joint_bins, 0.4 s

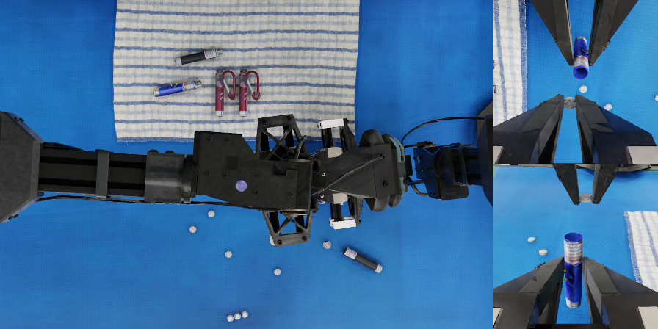R joints 8 32 62 2 -92 0, -47 -73 63, -11 99 -2, 99 11 1, 12. L joints -5 39 -35 0 88 -11, -40 -58 116, 1 4 -100, -99 -11 -2, 7. Camera -20 -14 860, 0 -1 -100, -2 -100 1

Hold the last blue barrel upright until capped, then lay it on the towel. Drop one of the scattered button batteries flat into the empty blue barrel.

128 128 128 128 128 128 0 129 139 112 128 133 129 17
